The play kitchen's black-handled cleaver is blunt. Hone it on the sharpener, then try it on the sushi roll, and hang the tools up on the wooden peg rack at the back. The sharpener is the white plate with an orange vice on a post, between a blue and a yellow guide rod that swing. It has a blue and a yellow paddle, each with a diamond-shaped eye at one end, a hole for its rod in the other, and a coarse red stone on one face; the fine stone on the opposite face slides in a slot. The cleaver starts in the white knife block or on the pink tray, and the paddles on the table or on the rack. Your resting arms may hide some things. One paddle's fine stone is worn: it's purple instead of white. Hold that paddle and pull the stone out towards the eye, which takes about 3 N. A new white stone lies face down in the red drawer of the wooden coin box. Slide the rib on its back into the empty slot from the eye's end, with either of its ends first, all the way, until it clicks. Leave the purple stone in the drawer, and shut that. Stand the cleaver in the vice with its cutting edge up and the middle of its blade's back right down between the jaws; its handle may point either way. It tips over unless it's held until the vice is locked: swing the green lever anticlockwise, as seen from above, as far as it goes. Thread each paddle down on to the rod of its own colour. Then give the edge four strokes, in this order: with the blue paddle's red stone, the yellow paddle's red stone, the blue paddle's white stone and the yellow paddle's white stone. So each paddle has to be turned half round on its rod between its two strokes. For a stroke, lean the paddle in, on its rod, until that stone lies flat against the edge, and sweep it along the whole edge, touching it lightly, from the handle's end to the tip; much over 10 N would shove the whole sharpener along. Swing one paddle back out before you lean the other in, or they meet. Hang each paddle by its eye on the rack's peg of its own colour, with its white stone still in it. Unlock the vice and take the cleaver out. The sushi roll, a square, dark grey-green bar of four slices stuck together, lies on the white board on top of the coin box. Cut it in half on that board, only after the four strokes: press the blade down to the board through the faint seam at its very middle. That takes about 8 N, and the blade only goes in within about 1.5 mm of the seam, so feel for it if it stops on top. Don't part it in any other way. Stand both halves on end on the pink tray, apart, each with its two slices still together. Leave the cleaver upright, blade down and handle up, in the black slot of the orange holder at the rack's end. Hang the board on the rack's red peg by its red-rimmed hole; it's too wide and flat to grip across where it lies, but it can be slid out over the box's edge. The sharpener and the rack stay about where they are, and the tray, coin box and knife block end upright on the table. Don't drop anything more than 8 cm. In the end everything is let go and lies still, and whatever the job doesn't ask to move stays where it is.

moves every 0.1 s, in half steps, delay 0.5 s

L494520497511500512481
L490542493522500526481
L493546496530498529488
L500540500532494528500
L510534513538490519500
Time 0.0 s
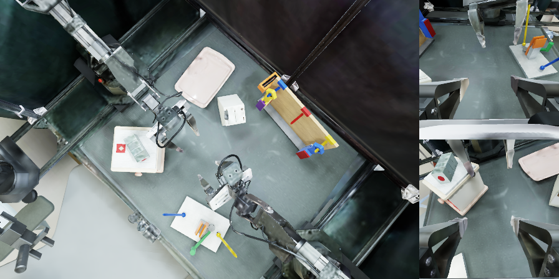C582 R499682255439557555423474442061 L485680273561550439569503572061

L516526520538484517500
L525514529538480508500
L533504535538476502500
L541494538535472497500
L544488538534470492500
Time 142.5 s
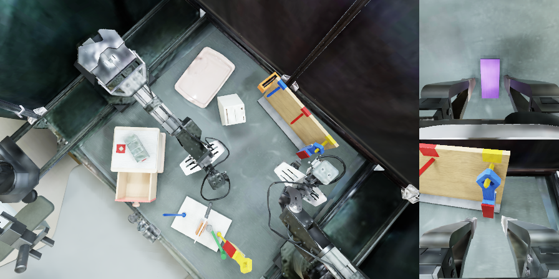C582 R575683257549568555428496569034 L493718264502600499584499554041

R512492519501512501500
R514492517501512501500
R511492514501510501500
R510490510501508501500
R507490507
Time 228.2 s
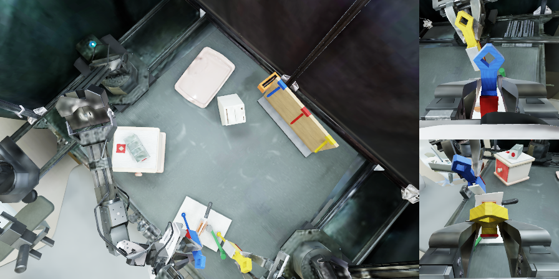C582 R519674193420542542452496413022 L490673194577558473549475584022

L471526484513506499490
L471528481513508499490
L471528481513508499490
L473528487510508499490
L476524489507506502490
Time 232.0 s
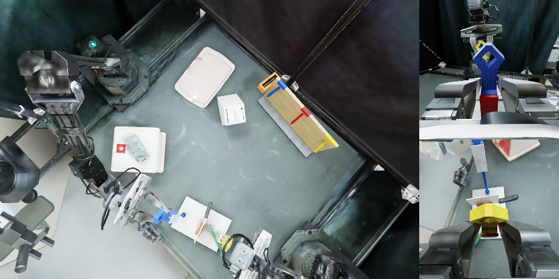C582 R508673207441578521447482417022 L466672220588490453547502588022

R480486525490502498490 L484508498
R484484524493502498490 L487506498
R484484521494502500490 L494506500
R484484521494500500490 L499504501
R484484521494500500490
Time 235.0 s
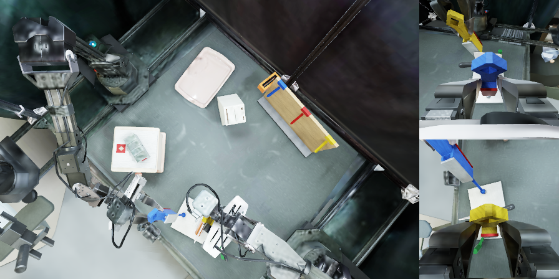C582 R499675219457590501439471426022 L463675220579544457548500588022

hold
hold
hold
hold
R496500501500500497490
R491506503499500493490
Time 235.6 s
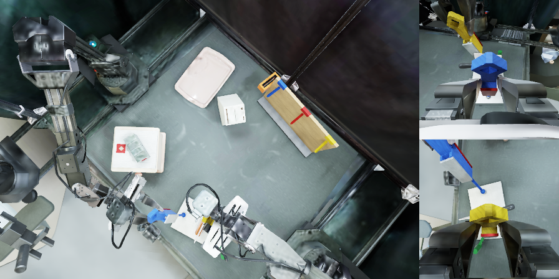C582 R499675219457590501439471426022 L463675220579544457548500588022

R489512505496498490490
R486522502495498489490
R489520500496498490490
R493518498497498494490
R496514498
R497514497
R497512497
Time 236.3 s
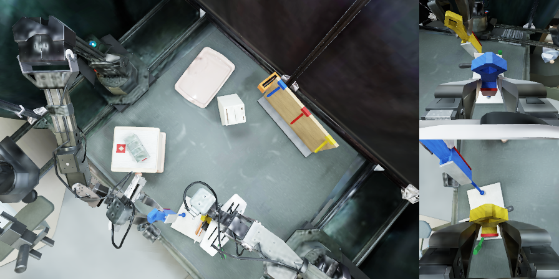C582 R498674220459591501438472426022 L463675220579544457548500588022

R497512497
R500500500500500500490
hold
hold
hold
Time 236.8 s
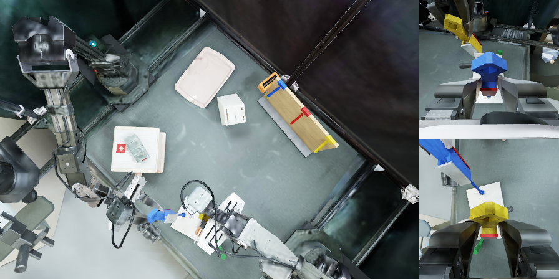C582 R497675220460592500438473427022 L463675220579544457548500588022

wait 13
R495498491504498496490
R491498484509496495490
R485496476512492492490
R482498473513490490490
R482502473513490490490
R481504474513490490490
R479508475513492490490
R479508478514492489490
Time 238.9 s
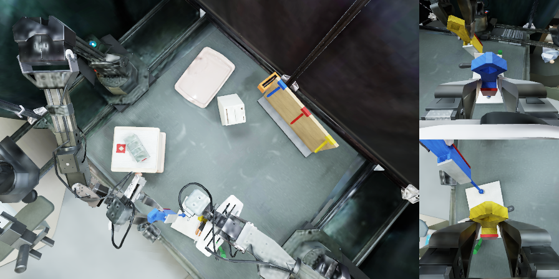C582 R496675219463593503438477425022 L463675220579544457548500588022

R478506474514490492490
R477504470514490492490
R478504465513490490490
R478502465513490490490
R481504466513490490490
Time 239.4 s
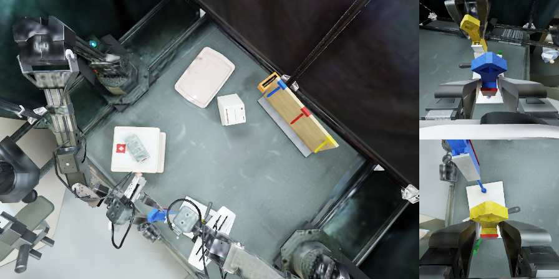C582 R493675214468594509441488420022 L463675220579544457548500588022

R480504464513490490490
R480506464514490489490
R482508467514490489490
R482508467513490490490
R484510468513492490490
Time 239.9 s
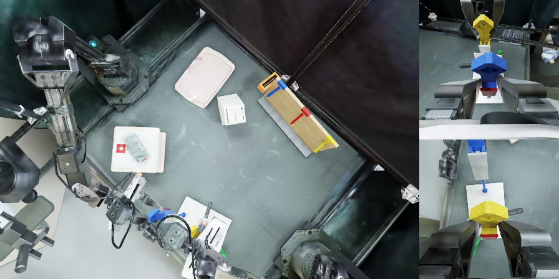C582 R490674209474595519446502416022 L463675220579544457548500588022

R485512467513492488490
R487512466513492488490
R487512466514490489490
R487512466514492489490
R491510476509494492490
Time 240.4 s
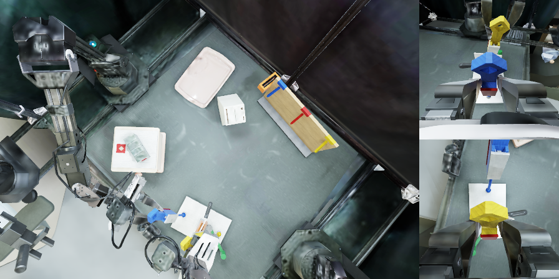C582 R487675204478594526452513413022 L463675220579544457548500588022

R492510477507496493490
R493510479509496495490
R492512477510494493490
R494510476510494493490
R493510479507496493490
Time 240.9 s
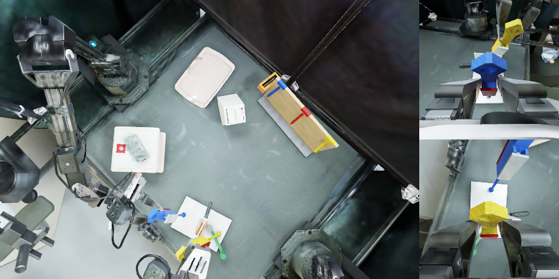C582 R485676199483592535458525413022 L463675220579544457548500588022

R495510480507496493490
R495508483507496496490
R496506487504498496490
R497506491
R497504494
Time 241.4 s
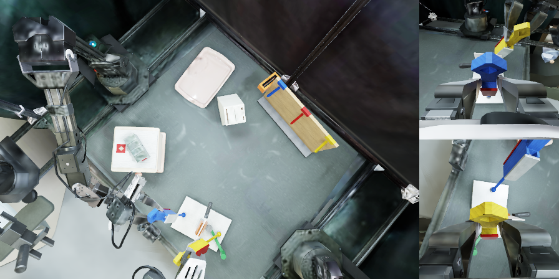C582 R483677195485591539463532413022 L463675220579544457548500588022

R497502494
R500500500
R500500500
hold
hold
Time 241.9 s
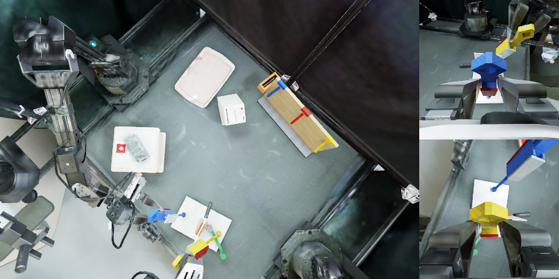C582 R483678194486590542465535413022 L463675220579544457548500588022

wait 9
R517494492501498513490 L501484499501500504490
R531486487505498526490 L501464499504500507490
R548468493499498540490 L496442501
R555452503495500547490 L493432507
R560450514489502549490 L488426508
R562450521487504551490 L481426507
R567458524487504551490 L481424507
R570466524486504549490 L484426507499498501490
R559472524489504541490 L519448515498488504490
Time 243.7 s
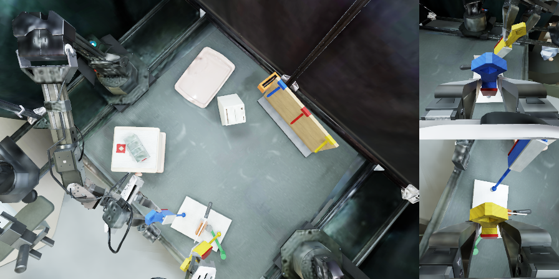C582 R490676192471586542460529413022 L462668220577548458548499588022

R548476521492504532490 L552470520498480504490
R542478518494502525490 L574486523500476506490
R529486513495502515490 L565496519501480504490
R517478512498502507490 L566504520501480504490
R507470507 L566508520503480506490
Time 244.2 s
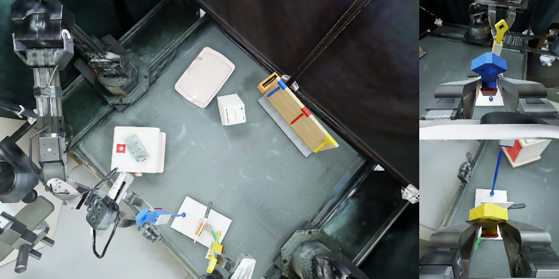C582 R503667196443575534454505412022 L461653223578548461545500589022

R504458507 L577508526504476507490
R501464507 L563508520504480504490
R501460507 L562508524504480504490
R500454506 L564510527503480506490
R500448506 L575510536504476507490
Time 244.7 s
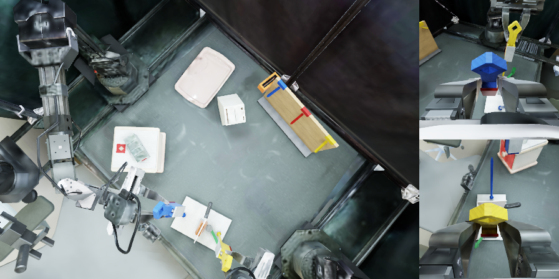C582 R509663197436570532453497412022 L474650228582551472531502595022

R500460506 L563510528503482506490
R509476516500510503490 L559508530503482506490
R519488526500520503490 L560508534501480507490
R523490533500526503490 L572508541501476507490
R518492527500520503490 L559510533503482506490
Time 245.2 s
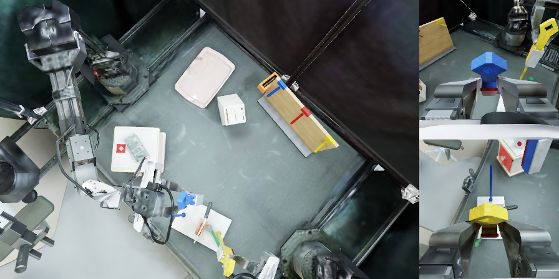C582 R509656197436570532453497412022 L487650234583554485517502599022

R522502529500520500490 L556510535503482506490
R527510535500526500490 L557510540501480507490
R533518540499530501490 L567510550501478510490
R526516533500524500490 L556510541501482507490
R527516535500524500490 L554510542501482507490
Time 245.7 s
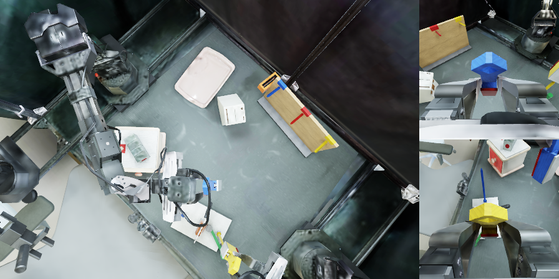C582 R513652200439570538444496417022 L500649242582558498501502600022

R530520538500528497490 L553510544501482507490
R536524543500532497490 L561510552500478508490
R529518536500524497490 L550508544500482506490
R529518536500524497490 L550510547500482508490
R533520538499528499490 L550510549500482508490
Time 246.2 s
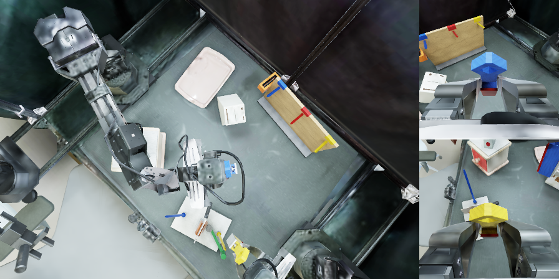C582 R518654205445570546431494428022 L513650252578562510485502599022

R537522542500532497490 L556512559498480510490
R529516533500524497490 L545510548498484507490
R529518533500524497490 L543512551498484507490
R532522536500526497490 L542512553498482507490
R537526542499532496490 L549514564498480510490
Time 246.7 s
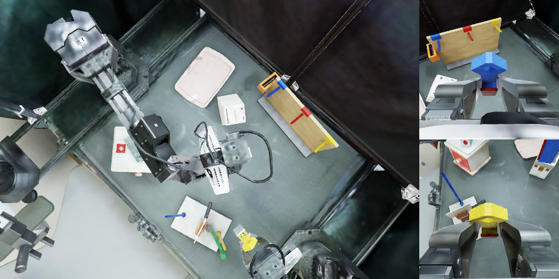C582 R523657211454571554420493440022 L522650262573566519473502596022

R529520533502524496490 L541512552498484507490
R532522533500524494490 L541522552498484507490
R533524535499526496490 L540530553498484507490
R540528542499532496490 L544538561498482510490
R530520532500524497490 L537528550498486507490
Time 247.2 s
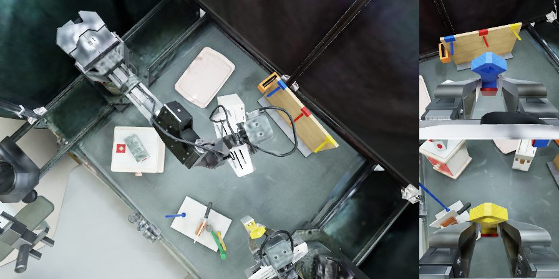C582 R529660217464572560410492456022 L531651274566570527460502592022

R530520532500524497490 L531542542498488504490
R534522536499528496490 L527560535498490504490
R541526541499534496490 L529578539498488504490
R533520532500524494490 L522564532500490506490
R532520531499524496490 L515568527500492506490
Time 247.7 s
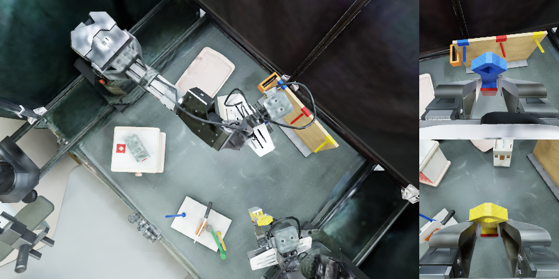C582 R535664222476573564404492473022 L539655286558574534448501585022

R536522535499526496490 L508580517
R543526539499532496490 L505598517500496503490
R533520529499524496490 L505576517
R537522533499528496490 L499574525501496504490
R544528541499534496490 L493578534
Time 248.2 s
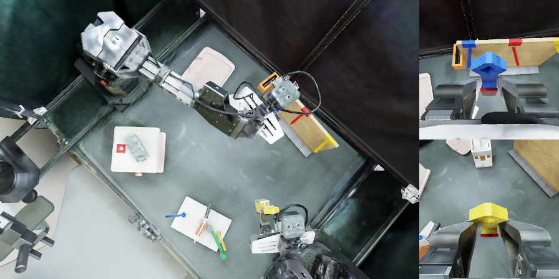C582 R540667228488574566401492491022 L545664294554576537442502581022

R543524539499532496490 L493570534
R547524544499536496490 L490550542500498503490
R551528548497542497490 L486534549
R558530558497548497490 L490518539
R559528560497548497490 L497502525
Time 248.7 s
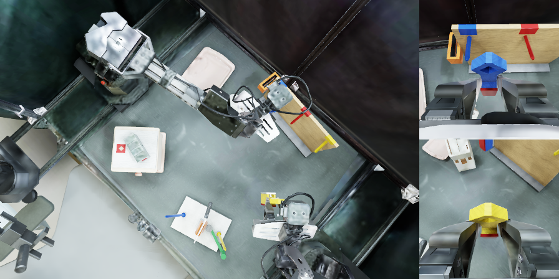C582 R546671234501575566401492510022 L545678297552577537440502580022

R559528560497548497490 L498498510
R558528558499550499490 L498498504
R559528557499550499490 L498496504
R559526557497548497490 L498498504
R544516538499532499490
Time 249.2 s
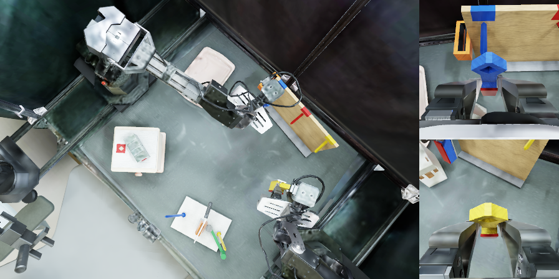C582 R556678242521577560408495538022 L543687304550578538439500580022

R540512534500526497490
R536512532500524497490
R540512534500524497490
R540510528500522497490
R533506523501514499490
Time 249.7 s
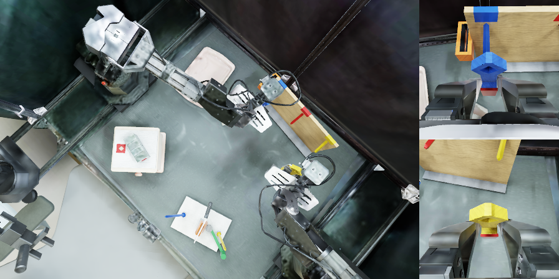C582 R567685254541579547428497569022 L543687305550578538439501580022

R531502521501508499490
R528498518
R526500516
R525498518
R526500516
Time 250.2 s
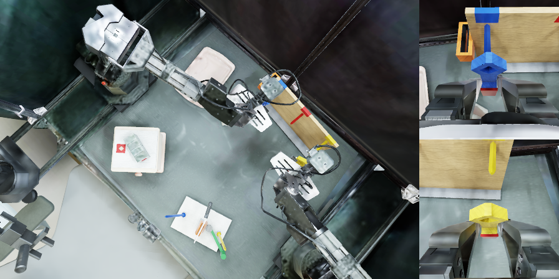C582 R572688259547579540437498578022 L543687305550578538439501579022

R522498515
R518498510
R515496507
R513494505
R513494505
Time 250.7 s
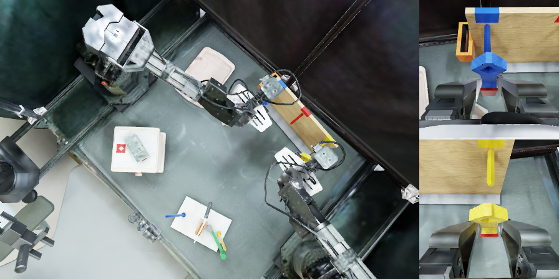C582 R575689261547579539438498579022 L543687305550578538439501579022

R513494505
R511496503
R506498503
hold
hold
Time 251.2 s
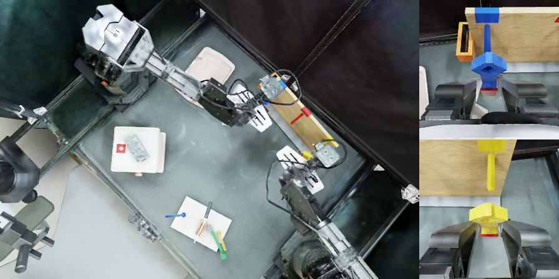C582 R576689262547579539438498579022 L543687305550578538439501579022

hold
hold
hold
hold
R504498504500502500490
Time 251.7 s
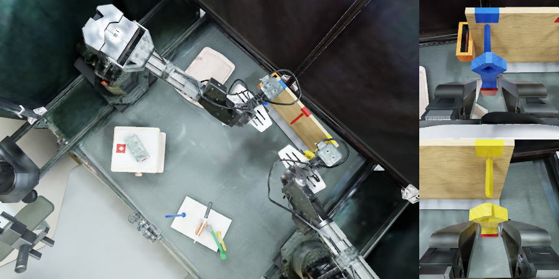C582 R578689263548578539439498579022 L543687305550578538439501579022

R508496509
R510496510
R511502509
R511504509
R511504509
R512504510
R512506510
R512506510
R511504509
R511504512
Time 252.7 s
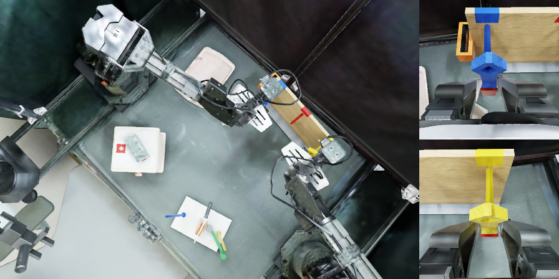C582 R580688264549578539440498580022 L543687305550578538439501579022

R510504510
R511504512
R511506512
R510504510
R511508509
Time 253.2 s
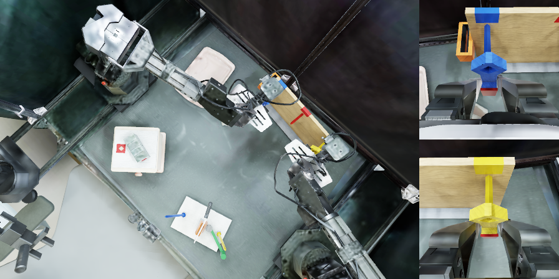C582 R583688266549578539440498580022 L543687305550578538439501579022

R510510507
R507508507
R503506503
R501504501
hold
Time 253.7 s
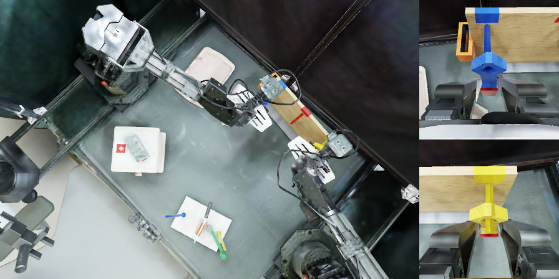C582 R585689269549578539440498580022 L543687305550578538439501579022

hold
L503500503
L508502506
L510502510
L512504513
L515504513
L517506509
L518506510
L518510510
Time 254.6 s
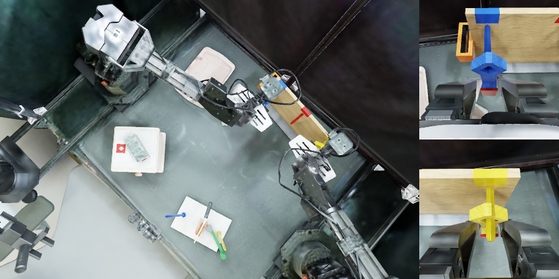C582 R586690270549578539440498580022 L543687305550578538439501579022

L518510513
L518512513
L519512515
L519512515
L521510513
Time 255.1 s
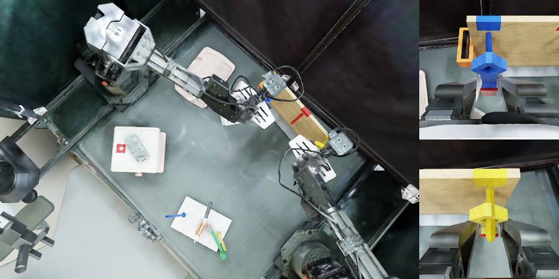C582 R586690270549578539440498580022 L545687307551578537439502579022

L519512515
L518512513
L518514510
L517516512
L514516509
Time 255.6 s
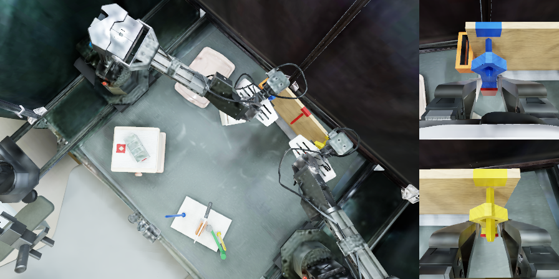C582 R586690270549578539440498580022 L548687309551578538439501579022

L510512504
L507510502
L507510499
L506506500
L503504500
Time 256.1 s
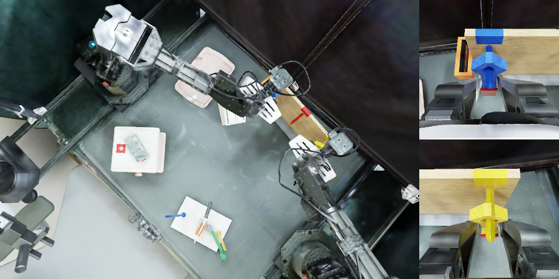C582 R586690270549578539440498580022 L550688311551578538439502579022

hold
hold
hold
hold
R500500500501502501514 L500500500500498500514
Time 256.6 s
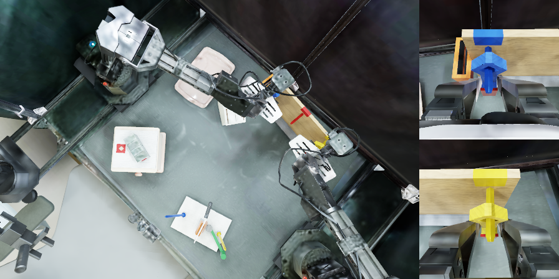C582 R586690270549578539440498580022 L551689312550578538439501579022

R499500499501502501509 L500500500500498500509
R501500499500502500507 L497502500501498501507
hold
hold
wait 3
R483476488 L486476485
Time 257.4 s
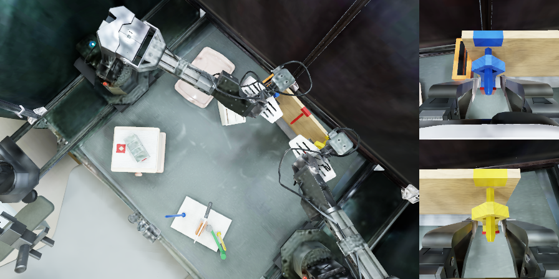C582 R586690270549578539440498580031 L551689312550578538439501579031

R469454479 L471454475
R457436469501496501500 L461434462497502497500
R449432466500492500500 L460418452495504491500
R446444455497486500505 L472428453489508486500
R442456445493480498505 L480446458484510480500
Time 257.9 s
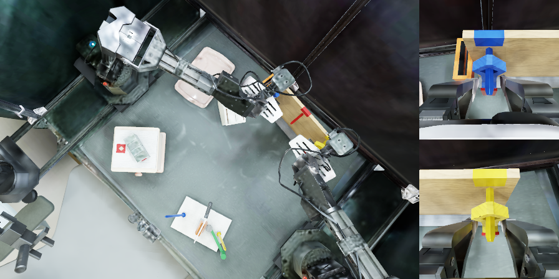C582 R586690269549578538440498580030 L551690312549578539438500579031

R439464439490474498500 L485460461482512478500
R457482455492482500500 L489472474488510484500
R462488454490480498500 L488478473489510486500
R458488444487478498500 L485478470485512484500
R447484432486472497500 L484474463482514481500
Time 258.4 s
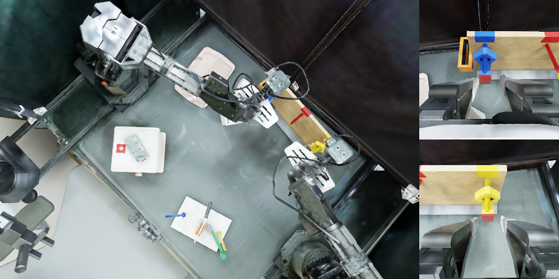C582 R578679262548579539438499579033 L545678305554576536440505580031

R459490448489478497500 L487478471486512485500
R459492448489478497500 L481480468486512485500
R456490442487476495500 L478480465483514485500
R447486432485470495500 L474476458481516485500
R459490448489478497500 L480482470486512488500
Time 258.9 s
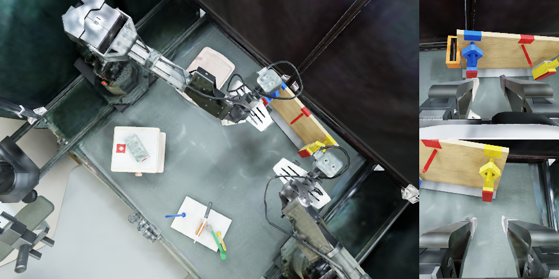C582 R568674252543581540428504569035 L544673299565572523447522582031

R459488451490478498500 L475486471485512490500
R453484445489476500500 L470484465482514490500
R444480435487470498500 L466480458479518487500
R456484451490478498500 L471486467486514491500
R457484452490478498500 L465490467485516493500
